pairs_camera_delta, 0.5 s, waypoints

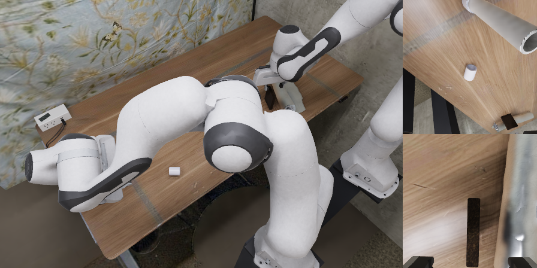R 319 -208 1272, 1 60 80, 97 -18 13, 55. L -238 108 910, 60 11 79, -23 -93 30, 78. Camera 1035, 0 -59 -81

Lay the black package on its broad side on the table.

R: position x=+0 y=+8 z=+11 rotation rx=+1.3 ry=+0.3 rz=+1.1 grip=-1 | L: position x=-98 y=+52 z=+58 rotation rx=+0.5 ry=+5.5 rz=-35.7 grip=-12
